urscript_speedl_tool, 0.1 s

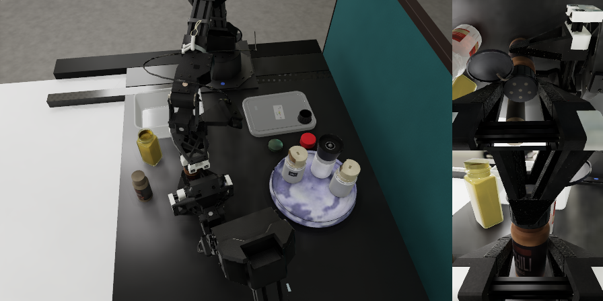R -86 760 489, -36 11 93, 93 -1 36, 36. L -86 705 485, -1 100 -2, 37 -1 -93, 35. Camera 815, 0 81 59, 100 0 0

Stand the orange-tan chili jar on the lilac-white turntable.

speedl(in_tool([0.000, 0.000, 0.000, 0.00, 0.00, 0.00]), a=5) # right
rq_move(125) # right
speedl(in_tool([0.000, 0.000, 0.000, 0.01, 0.01, 2.02]), a=5) # left
rq_move(255) # left
